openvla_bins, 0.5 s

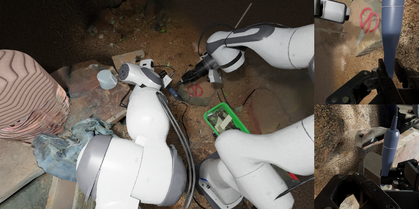R 137 -115 882, -70 49 53, -58 6 -81, 65. L 43 -127 924, 52 1 86, -63 68 37, 21. Camera 1186, 0 -44 -90

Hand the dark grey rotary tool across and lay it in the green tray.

128 128 128 128 128 128 189 128 128 128 128 128 128 1
